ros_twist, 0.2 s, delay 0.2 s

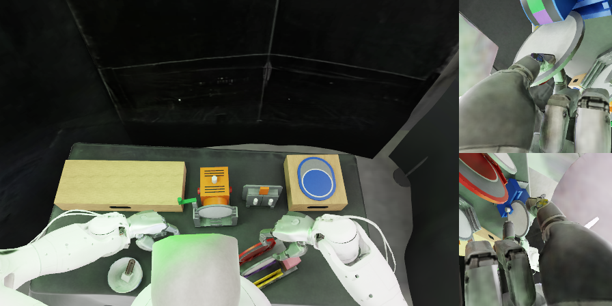R 262 -176 251, -25 33 -91, -79 -61 -1, 32, tips -49 -74 198, -46 -114 198, -26 -78 97, -6 -80 91, 13 -87 80. L 287 121 156, -32 -56 -76, 86 -50 1, 4, tips -39 90 189, -40 101 189, -25 78 97, -4 81 92, 15 85 82. Camera 48 -43 1220, 48 0 -88, 4 -100 2

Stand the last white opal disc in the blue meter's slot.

right_twist: {linear: {x: 0.000, y: 0.000, z: 0.000}, angular: {x: 0.00, y: 0.00, z: 0.00}}
right_gripper: {position: 0.033}
right_thumb: {thumb_x: 0.000, thumb_y: 0.000, thumb_z: 0.000}
right_index: {index_x: 0.000, index_y: 0.000, index_z: 0.000}
right_middle: {middle_x: 0.000, middle_y: 0.000, middle_z: 0.000}
right_ring: {ring_x: 0.000, ring_y: 0.000, ring_z: 0.000}
right_little: {little_x: 0.000, little_y: 0.000, little_z: 0.000}
left_twist: {linear: {x: 0.001, y: 0.001, z: -0.022}, angular: {x: 0.00, y: 0.00, z: 0.00}}
left_gripper: {position: 0.000}
left_thumb: {thumb_x: 0.000, thumb_y: 0.000, thumb_z: 0.000}
left_index: {index_x: 0.000, index_y: 0.000, index_z: 0.000}
left_middle: {middle_x: 0.000, middle_y: 0.000, middle_z: 0.000}
left_ring: {ring_x: 0.000, ring_y: 0.000, ring_z: 0.000}
left_little: {little_x: 0.000, little_y: 0.000, little_z: 0.000}
